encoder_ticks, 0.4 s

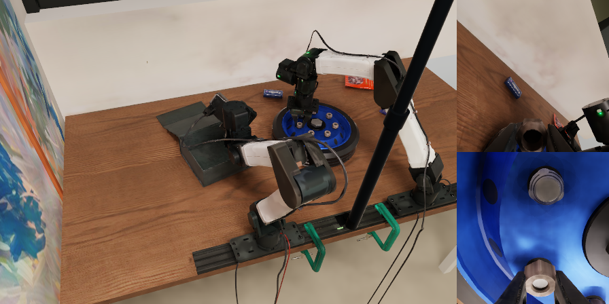R joints 34 129 114 -75 -1 62, 367 -8 94, -1 0 -100, -48 -88 0, 20. L joints 8 63 23 31 31 -53, 351 218 230, 92 -37 -13, -10 -54 83, 20. Camera -487 511 912, 68 -21 -70, -29 -96 0
2440,3512,3348,1197,2037,2749,20,2138,2760,2312,2404,2401,1445,20

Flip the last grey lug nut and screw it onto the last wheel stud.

2440,3524,3367,1186,2039,3204,13,2094,2760,2239,2550,2436,1023,13
